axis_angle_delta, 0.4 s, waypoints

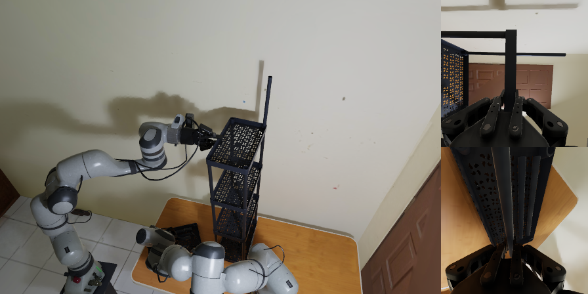R 238 31 80, 49 -28 -82, 85 35 39, 16. L 337 -200 771, -3 -100 0, 0 0 100, 28. Camera -585 -351 1545, 74 12 -66, 15 -99 -1

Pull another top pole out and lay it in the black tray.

right position: 0.3 0.1 -1.0; rotation: -0.71 -0.13 0.69 0.8; gripper: 0.0
left gripper: 0.0
